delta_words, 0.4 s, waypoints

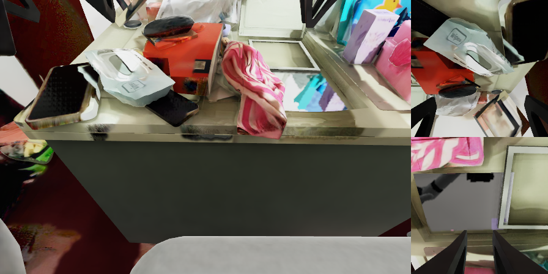R 203 123 440, 1 100 -1, 7 1 100, 26. L -158 68 270, 0 82 57, -100 0 0, 89. Base. Camera 236, 0 72 70, 100 0 0

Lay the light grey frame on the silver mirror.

R left 5 down 87 away 51 tipaway 1 cw 1 close 1 L right 0 tipaway 0 B500500500
